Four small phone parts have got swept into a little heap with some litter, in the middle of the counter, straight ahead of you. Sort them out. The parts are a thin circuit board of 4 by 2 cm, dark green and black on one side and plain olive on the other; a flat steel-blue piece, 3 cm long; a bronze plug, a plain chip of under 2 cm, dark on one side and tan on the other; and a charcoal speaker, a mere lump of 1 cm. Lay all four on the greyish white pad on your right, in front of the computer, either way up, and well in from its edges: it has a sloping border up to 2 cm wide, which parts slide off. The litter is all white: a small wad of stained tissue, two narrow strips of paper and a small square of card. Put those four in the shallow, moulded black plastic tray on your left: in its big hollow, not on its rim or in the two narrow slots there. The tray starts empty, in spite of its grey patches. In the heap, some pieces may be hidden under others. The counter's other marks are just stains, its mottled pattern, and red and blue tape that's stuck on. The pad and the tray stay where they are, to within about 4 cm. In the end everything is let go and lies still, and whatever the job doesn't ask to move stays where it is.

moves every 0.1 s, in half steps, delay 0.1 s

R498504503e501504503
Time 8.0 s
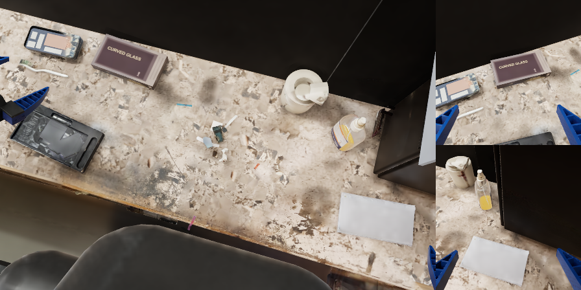C575 R602667250491558581599500511102e564622146 L409669330550558565580498440102e391652227

R491514509501502507500e502512508
R479530521500502516500e505526516
R466548532497502521500e506542526
R450558545496502528500e507554536
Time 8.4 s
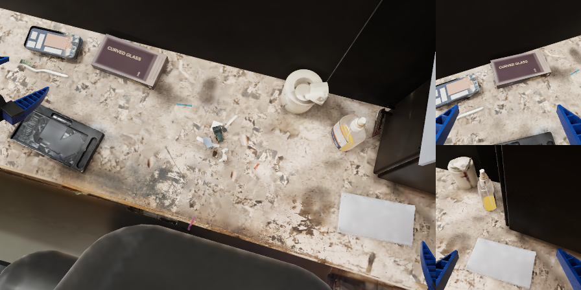C575 R599673253487559580599509510102e564626149 L409669330550558565580498440102e391652227

R432566561497500535500e509562546
R414572573495496538500e511568559
R392576584491492541500e510572572
R368574594487488541500e508572584
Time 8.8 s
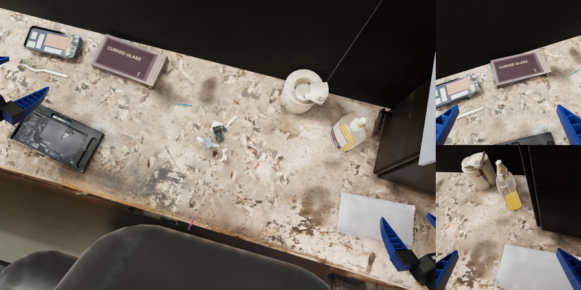C575 R583687266471557576593535509102e566639160 L409669330550558565580498440102e391652227

R349568599483484539500e506570597
R330558600481480535500e504566608
R315548594479474530500e501558617
R306540582477468521500e499548625
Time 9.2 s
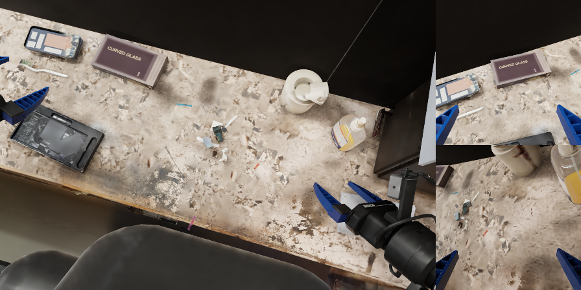C575 R550701285448558562580559512102e567651181 L409669330550558565580498440102e391652227

R306532569473466512500e493536631
R314526555474466502500e489524636
R327522539477464492500e485512634
R348522526478466481500e482500632
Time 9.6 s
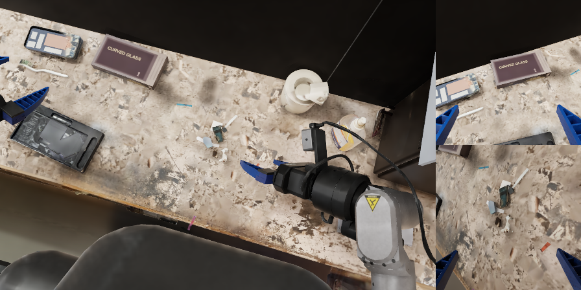C575 R518707294436566540575564516102e566657203 L409669330550558565580498440102e391652227

R376522518483470470500e478490627
R402522516491472463500e473480618
R427520517496476459500e471472610
R454518520501480457500e470466600
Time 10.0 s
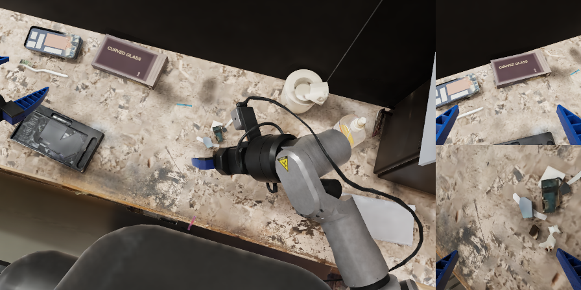C575 R496713298447582520584549523102e561654227 L409669330550558565580498440102e391652227

R474512527506484456500e470464586
R490508534511490456500e472462576
R500500537514492462500e474464563
R507496536516494468500e479468550
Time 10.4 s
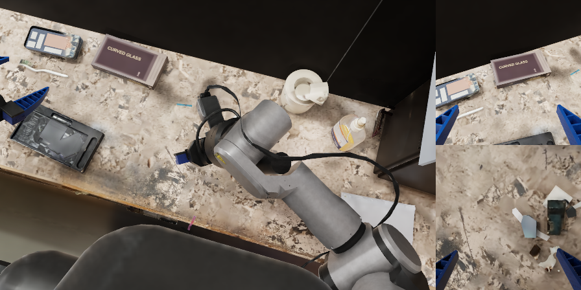C575 R492715304472594520593520532102e555648243 L409669330550558565580498440102e391652227

R511494534516496472500e483472539
R508494527512496479500e484478528
R505496516507498488500e490488517
R501498507e496494507
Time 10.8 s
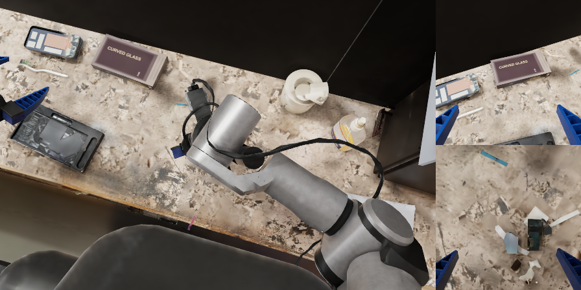C575 R494714310488595528594501535102e552643251 L409669330550558565580498440102e391652227

hold
hold
hold
hold
R502508501500500500460
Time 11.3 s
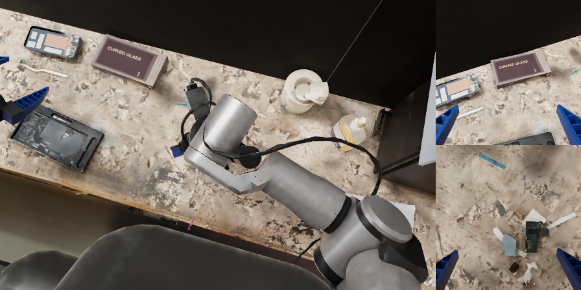C575 R494714310489595529594500535102e552642251 L409669330550558565580498440102e391652227

R502516501500500500460
R502520501500500500460
R500520500500500500460e511480517
R500520500500500500471e512474523
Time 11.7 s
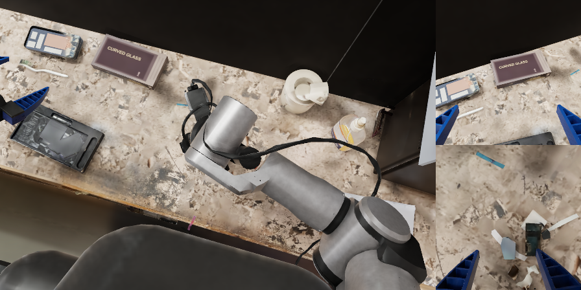C575 R493717310489595529594501534052e551642251 L409669330550558565580498440102e391652227

R510518506502498497486
R507520504
R503520502
R501522498e500492509
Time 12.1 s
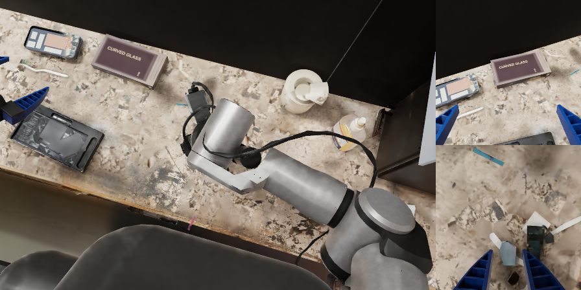C575 R494721311489595530594500535031e552639254 L409669330550558565580498440102e391652227

R499524497e500490509
R506516501
R506512501
R502508501
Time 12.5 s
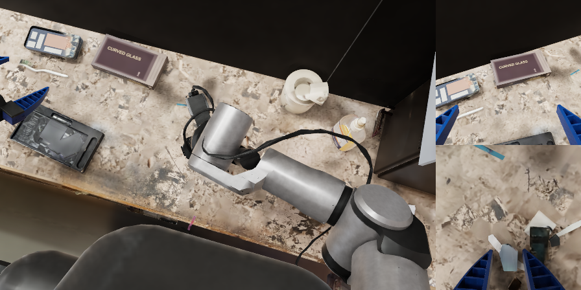C575 R494724311489595530594500535031e552639255 L409669330550558565580498440102e391652227

R501506498
R499504497500500500469e501492507
R498502499500500500469e501492507
R503500502500498500482
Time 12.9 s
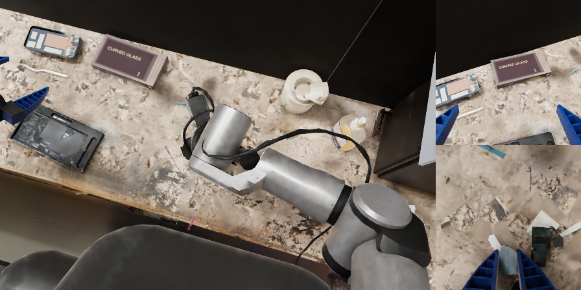C575 R494725311489595530594500535018e552638255 L409669330550558565580498440102e391652227

R504500500500500500483
R503500502500500500483
R500488500
R500476500
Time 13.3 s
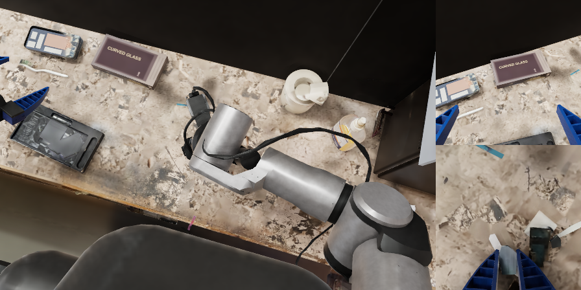C575 R494725311489595529594500535018e553638256 L409669330550558565580498440102e391652227

R505442498
R515416494
R531410490
R546416482e568452506
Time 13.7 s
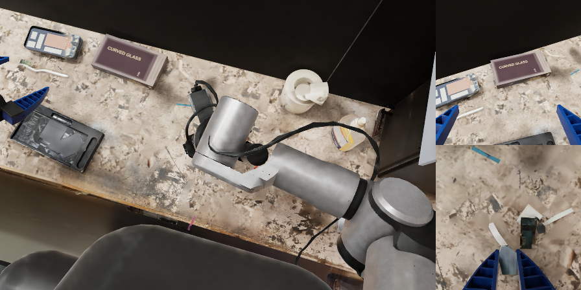C575 R498711309489595529594500535018e559633257 L409669330550558565580498440102e391652227

R532452488e544464506
R512482500
hold
hold
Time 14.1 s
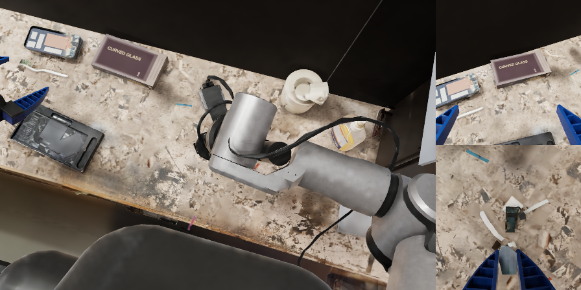C575 R502705308489595530594500535018e566629257 L409669330550558565580498440102e391652227

hold
R499502497499500502490e501502498
R506508494497500505490e511508488
R515514485493502512490e524520472
R527522481490504517490e538528457
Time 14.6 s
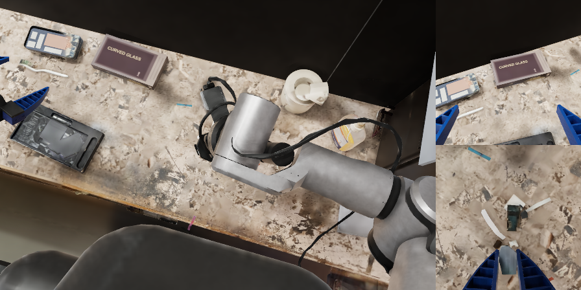C575 R502706306487595528594503535018e567630255 L409669330550558565580498440102e391652227

R538528477491506520490e545534440
R553530475493508521490e552538423
R570532468495508522490e559536407
R590534465497510521490e560530392
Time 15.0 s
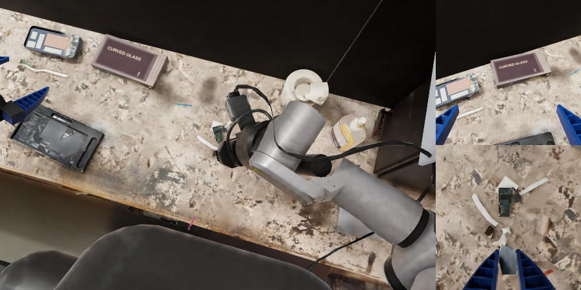C575 R512712301472593524593520532018e578636240 L409669330550558565580498440102e391652227

R609536460502514517490e559520382
R626534454505514512490e556508374
R640530445508512507490e549496370
R650524439510512499490e542482370
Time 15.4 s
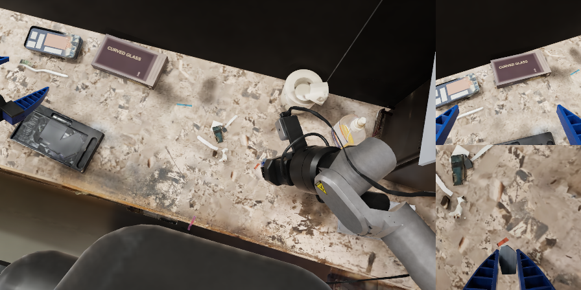C575 R532717294465589529592527528018e588639220 L409669330550558565580498440102e391652227

R655518431509510491490e537470376
R652510424510504487490e529458386
R646502423510502483490e523450396
R633494425509500480490e518444409
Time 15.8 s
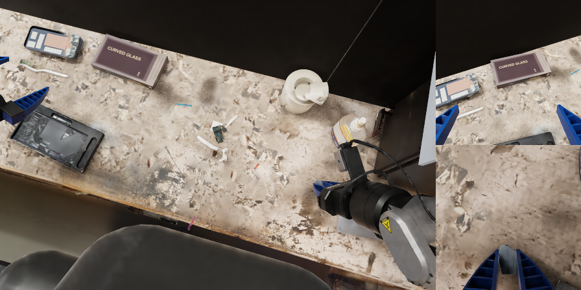C575 R562720281472588537594519527018e595633197 L409669330550558565580498440102e391652227

R614488431507496479490e514444425
R597486441506494481490e511448442
R575486452504494484490e508456456
R554488464502494488490e505466471
